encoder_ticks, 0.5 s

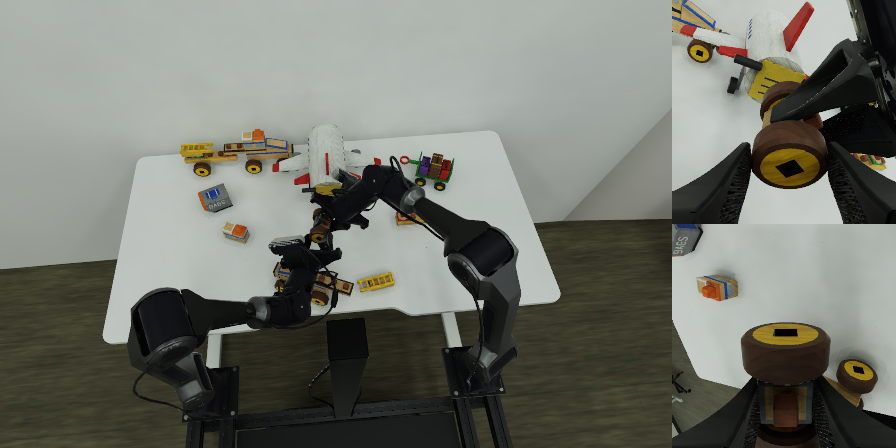R joints 32 111 -88 34 57 29, 334 21 176, 3 56 -83, -22 -80 -55, 31. L joints -66 94 -37 -68 -50 10, 296 35 178, 89 -29 -34, -11 -88 46, 51. Camera -145 19 1007, 50 -3 -87, -7 -100 -1
2408,3310,1044,2435,2695,2383,31,1296,3112,1623,1279,1475,2158,51

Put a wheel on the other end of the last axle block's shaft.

2431,3305,1057,2452,2726,2385,0,1320,3115,1643,1349,1450,2101,10
